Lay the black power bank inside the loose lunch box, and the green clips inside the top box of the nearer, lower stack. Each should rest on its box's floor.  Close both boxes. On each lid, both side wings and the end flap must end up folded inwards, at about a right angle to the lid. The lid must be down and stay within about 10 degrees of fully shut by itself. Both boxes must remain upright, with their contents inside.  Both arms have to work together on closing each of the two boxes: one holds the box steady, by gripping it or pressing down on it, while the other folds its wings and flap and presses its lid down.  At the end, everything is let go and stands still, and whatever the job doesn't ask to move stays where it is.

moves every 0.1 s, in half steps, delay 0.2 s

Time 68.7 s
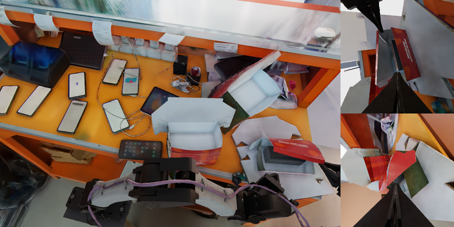C556 R629678318453535581516594469000 L590679309567533566474594479000

hold
hold
L510490513493506507500
L521478523486514516500
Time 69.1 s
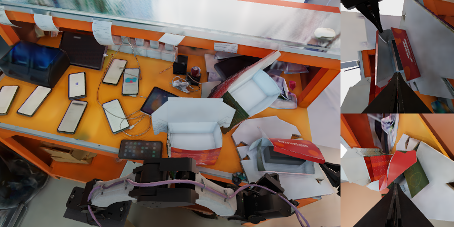C556 R629678318453535581516594469000 L590679309567533566474594479000

L528478531483518520500
L521484538483518520500
L512496529487516520500
L506504513488516518500
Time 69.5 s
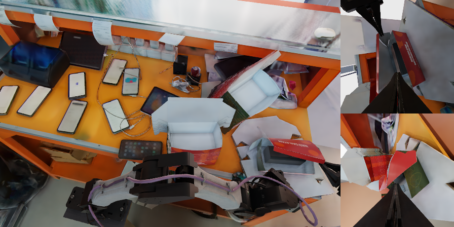C556 R629678318453535581516594469000 L595677314569541560468591474000

L507504505492514515500
L507506505494514513500
L505508509493512511500
L504514516494510513500
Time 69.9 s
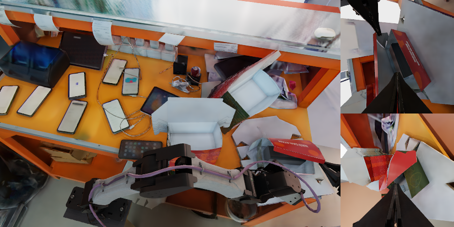C556 R629678318453535581516594469000 L597677315570548553461587471000

L502516516496508513500
L501516510497506510500
L497522504499506510500
L496526501501504510500
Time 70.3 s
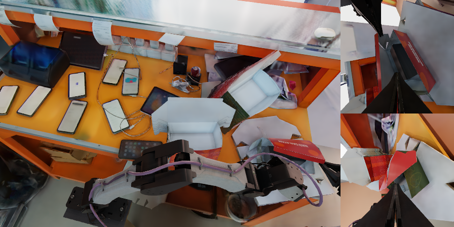C556 R629678318453535581516594469000 L598676318570551550459586470000

L496524503501504508500
L496522503501502508500
L496518503501502506500
L497510504
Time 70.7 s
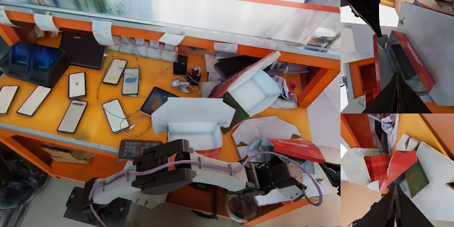C556 R629678318453535581516594469000 L598678317570553549456585470000

L499502504
hold
hold
hold
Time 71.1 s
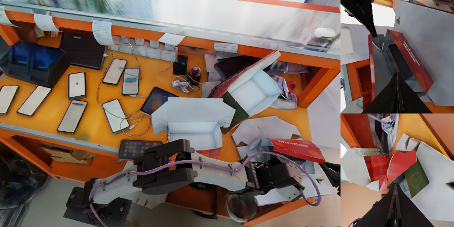C556 R629678318453535581516594469000 L597679318569554548455584471000

hold
L504512497
L505522495
L507530493
L509526493
L509518493
L509512493
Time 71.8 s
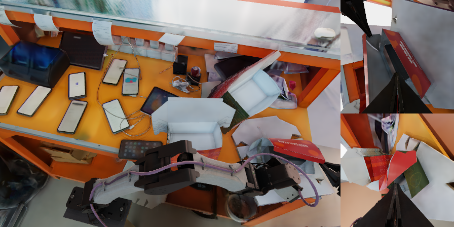C556 R629678318453535581516594469000 L597683318568555548453583471000

L507516493
L505522493
L501528494
L499530492
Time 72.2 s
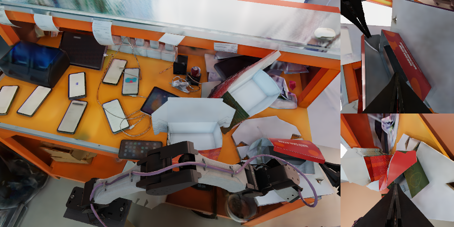C556 R629678318453535581516594469000 L598683318569553549455585471000

L497530492
L495530493
L495530493
L493530491499500506500
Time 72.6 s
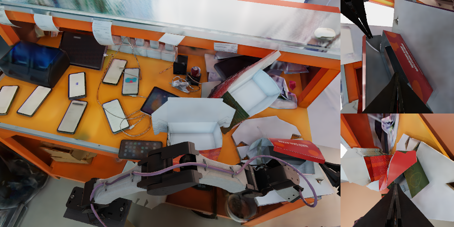C556 R629678318453535581516594469000 L599683318570552549457586471000

L493530491499500506500
L493530495499500506500
L492530497499500506500
L490528497499500508500
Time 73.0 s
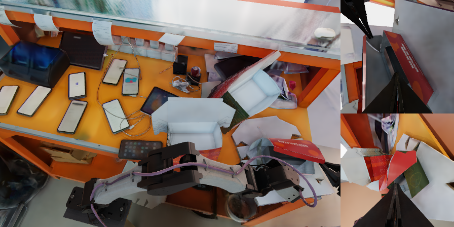C556 R629678318453535581516594469000 L599683318571551549458586471000

L488528498499500508500
L488528498499500508500
L488528498499500508500
L488526498499500510500
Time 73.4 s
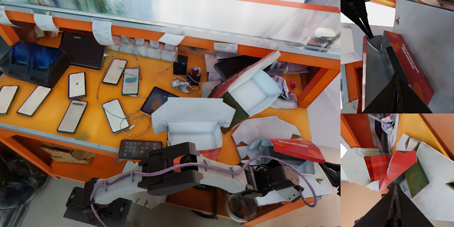C556 R629678318453535581516594469000 L600683318571550549459587471000

L488526498499500510500
L488526498499500510500
R499482508496500497500 L488526498499500510500
R500464516489500495500 L488528498499500510500
R499450524483500490500 L488528498499502510500
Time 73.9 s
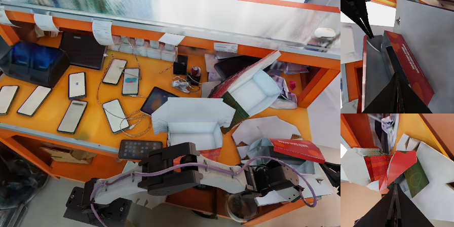C556 R629677318453535581516594469000 L600683318571550549460587471000

R502448528478500489500 L488526498499502510500
R500458530475502491500 L488526498499502510500
R502466532473504494500 L488526498500502512500
R503484522477504497500 L488526498500502512500
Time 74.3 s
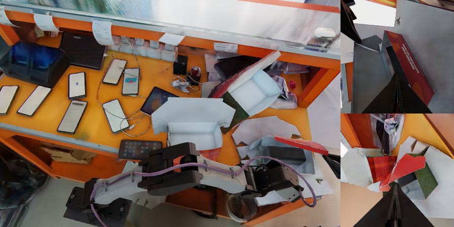C556 R629667323455543578523590464000 L600683318571550549460587471000

R505496509484504498500 L488526498500502512500
R506508499490504499500 L488526498500502512500
R504508497492504499500 L488526498500502512500
R504508497494502499500 L488526498500502512500
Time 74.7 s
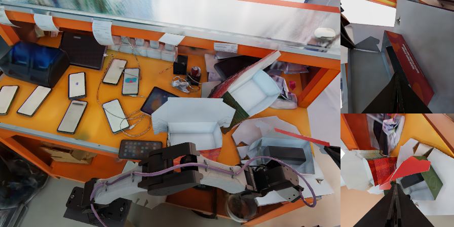C556 R629665326456549575524587458000 L600683318571550549460587471000

R502506498 L488526498500502512500
R502504500 L488526498500502512500
L488526498500502512500
L488526498500502512500
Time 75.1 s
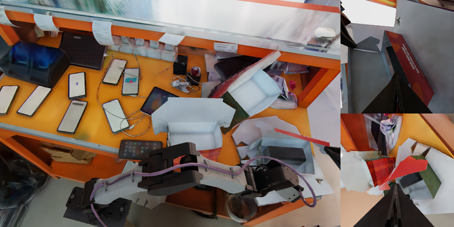C556 R629665326456550574523586455000 L600683318571550549460587471000

L488526498500502512500
L488526498500502512500
L488526498500502512500
R507500489 L488526498500502512500
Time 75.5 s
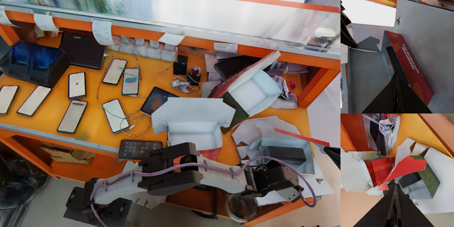C556 R629666326456551574524586455000 L600683318571550549460587471000

R513500478 L488526498500502512500
R522498465 L488526498500502512500
R526496454 L488526498500502512500
R495470460506480487514 L488526498500502512500
R460444469511462474512 L488526498500502512500
R432426493515446458524 L488526498500502512500
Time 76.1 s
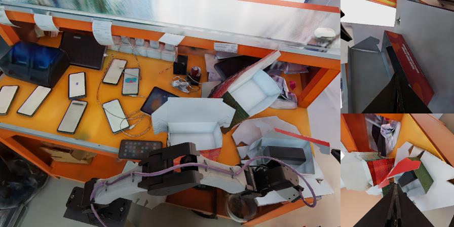C556 R634663321459552575528586456003 L600683318571550549460587471000

R418418509515438448515 L488526498500502512500
R416430533510438442524 L488526498500502512500
R425450546504444441516 L488526498500502512500
R436478563494454440523 L488526498500502512500
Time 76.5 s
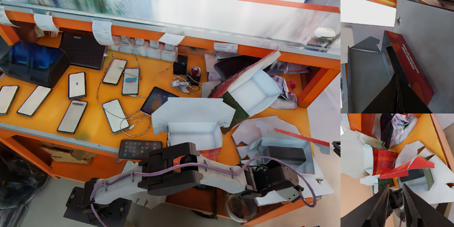C556 R624650324453557567560576477034 L600683318571550549460587471000

R449496575490462437516 L490524497499502510500
R463514586485472433523 L490524497499502510500
R474526594483480432515 L490524497499502510500
R485546597477490430522 L490524499499502510500
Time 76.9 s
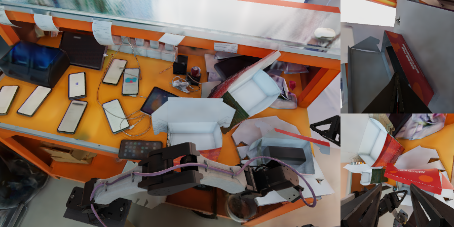C556 R610644336456573553585552498064 L600683318571550549460587471000

R491564598470498429515 L490524499499502510500
R497572581470506429509 L490524497499502510500
R503572566471510431500 L490524497499502510500
R514558545476514443500 L490524497499502510500
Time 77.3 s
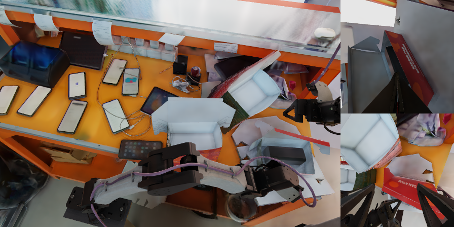C556 R601650351478589540597521506086 L600683318571550549460587471000

R521546536482514454500 L490524497499502510500
R527532519490512469500 L490524497499502510500
R527522508491510481500 L490524499499502510500
R525518503494510489500 L490524497499502510500
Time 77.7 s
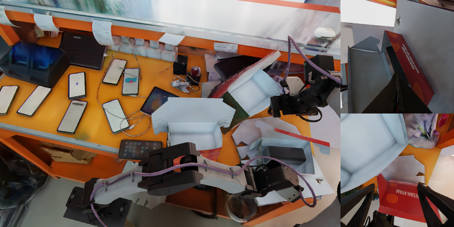C556 R598655357500594533600499505087 L600683318571550549460587471000

R517518504495508495500 L490524497499502510500
R514518502496506497500 L490524497499502510500
R512518502496504497500 L490524497499502510500
R508518503 L490524497499502510500
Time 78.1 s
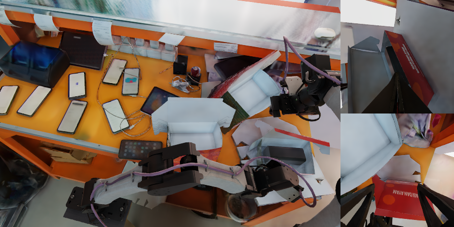C556 R600655357504594533600495503087 L600683318571550549460587471000

R506514503 L490524497499502510500
R504508503 L490524497499502510500
L490524497499502510500
L490524497499502510500
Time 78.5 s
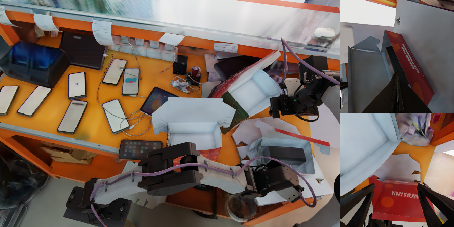C556 R601658357505595530600494502087 L600683318571550549460587471000

L490524497499502510500
L490524497499502510500
L490524499499502510500
L490524497499502510500
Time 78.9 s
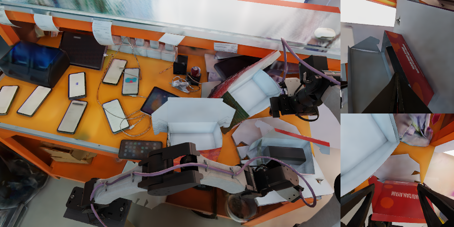C556 R601658357506595531600494502087 L600683318571550549460587471000

L490524497499502510500
R506482473499524510500 L490524497499502510500
R515464448498548518500 L490524497499502510500
R510454426497568525500 L490524497499502510500
R496444412498576529500 L490524497499502510500
R474456411496580533500 L490524497499502510500
R460476414495582535500 L490524499499502510500
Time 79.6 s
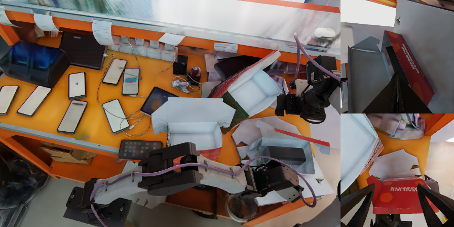C556 R605653351507595530597501475087 L600683318571550549460587471000

R450500426493584535500 L490524497499502510500
R443512439493586535500 L490524497499502510500
R438524460495586535500 L490524497499502510500
R443530477495588537500 L490524497499502510500
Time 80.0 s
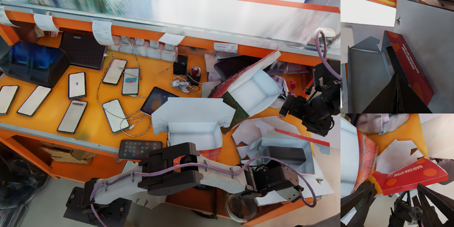C556 R600652341504597526578513438087 L600683318571550549460587471000

R466536501498582533500 L490524497499502510500
R485536520500574528500 L490524497499502510500
R493532525501556522500 L490524497499502510500
R495532523498542518500 L490524497499502510500
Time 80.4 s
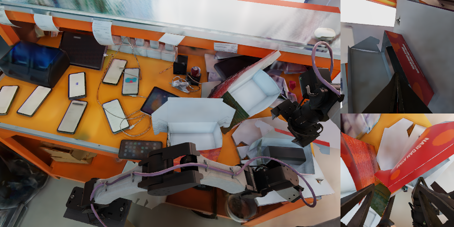C556 R594657340500597523545521413087 L600683318571550549460587471000

R495520511500526512500 L490524499499502510500
R496510501499514508500 L490524497499502510500
R493508495499506506500 L490524497499502510500
R495508493497502504500 L490524497499502510500
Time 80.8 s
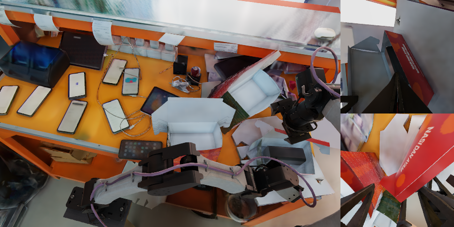C556 R594660344498597524529524407087 L600683318571550549460587471000

R495508491 L490524497499502510500
R495506491 L490524497499502510500
R495506491 L490524497499502510500
R497504492 L490524499499502510500
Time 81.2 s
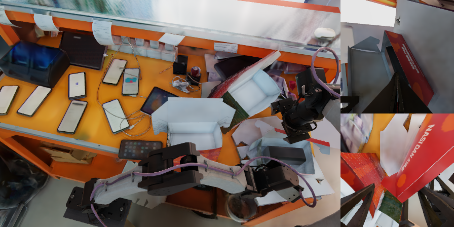C556 R594660344497597524527524407087 L600683318571550549460587471000

R497502494 L490524497499502510500
R499502494 L490524497499502510500
R499500494 L490524499499502510500
R499500496 L490524497499502510500
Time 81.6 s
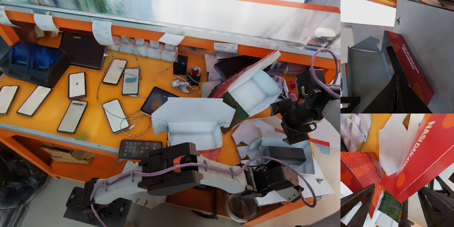C556 R593661343496597523527524407087 L600683318571550549460587471000

L490524497499502510500
L490524497499502510500
L490524499499502510500
L490524497499502510500
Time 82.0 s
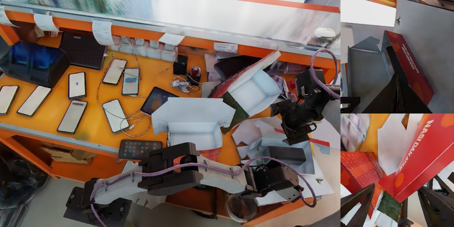C556 R593661343496597523527523407087 L600683318571550549460587471000

R498514498 L490524497499502510500
R496530497 L490524497499502510500
R496542497 L490524497499502510500
R494540503 L490524497499502510500
R491520509510500499500 L490524497499502510500
R485504508510500499500 L490524497499502510500
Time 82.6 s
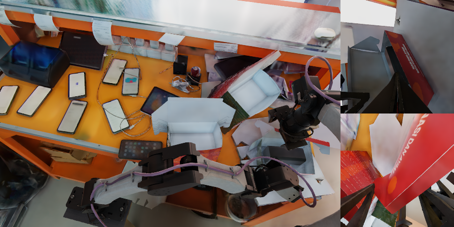C556 R593668340496598518527519406087 L600683318571550549460587471000

R479490511509484495500 L490524497499502510500
R477486509505466489500 L490524499499502510500
R480486503504454485500 L490524497499502510500
R484488498502448482500 L490524497499502510500
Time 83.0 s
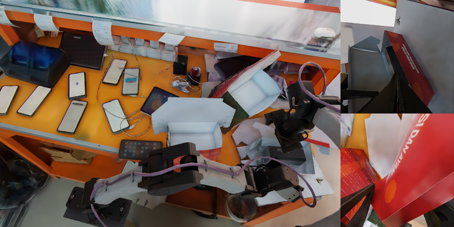C556 R590671340495598518531519407087 L600683318571550549460587471000

R489490493504446481500 L490524497499502510500
R492492487504448481500 L490524497499502510500
R499494478504450481500 L490524497499502510500
R504496471506452481500 L490524497499502510500
